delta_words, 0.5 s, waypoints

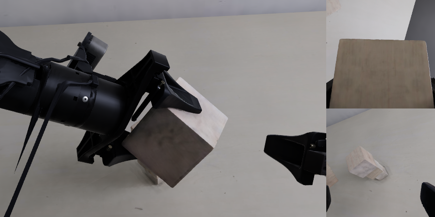R 171 436 258, -58 55 60, 80 54 27, 100. L 6 411 273, 80 59 11, 56 -80 23, 78. Camera 686, 0 81 59, 100 0 0

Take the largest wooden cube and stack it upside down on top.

R right 16 down 19 away 7 tipaway 1 cw 3 tipright 4 close 1 L left 6 down 6 away 19 tipaway 20 cw 12 tipleft 12 close 41
